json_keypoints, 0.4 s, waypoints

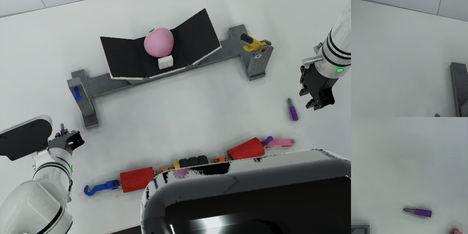R 299 -270 131, 0 0 -100, -100 -9 0, 22. L 361 223 65, 64 0 -77, 15 -98 12, 11. Camera 16 71 922, 36 -9 -93, -24 -97 0
{"right": {"points": [298.9, -269.8, 251.3, 319.8, -267.7, 131.3, 277.9, -271.5, 131.3]}, "left": {"points": [283.8, 222.8, 156.6, 363.2, 208.0, 66.5, 358.7, 238.6, 62.8]}}

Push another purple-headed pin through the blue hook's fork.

{"right": {"points": [298.9, -269.7, 251.4, 320.1, -267.6, 131.4, 277.7, -271.3, 131.4]}, "left": {"points": [284.0, 210.5, 189.5, 336.3, 194.2, 82.2, 331.7, 213.4, 78.9]}}
